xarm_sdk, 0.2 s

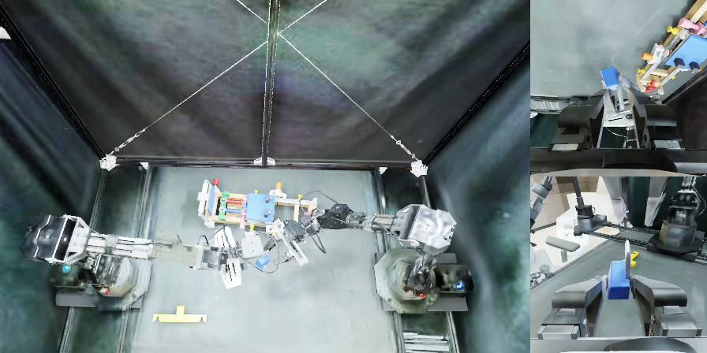R 25 2 173, -55 82 -17, 83 55 -5, 23. L 18 54 232, 19 -51 -84, 96 25 6, 21. Camera -215 28 1236, 44 -2 -90, 1 -100 3
right.set_servo_cartesian([25.4, 1.6, 173.4, -163.1, -79.7, 106.8])
right.set_gripper_position(313)
left.set_servo_cartesian([18.3, 53.8, 231.7, 175.7, 32.8, 102.5])
left.set_gripper_position(292)

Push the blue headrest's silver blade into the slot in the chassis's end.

right.set_servo_cartesian([38.8, 10.6, 176.7, -153.9, -81.9, 94.6])
right.set_gripper_position(125)
left.set_servo_cartesian([30.7, 46.2, 239.8, 178.3, 35.0, 108.9])
left.set_gripper_position(281)
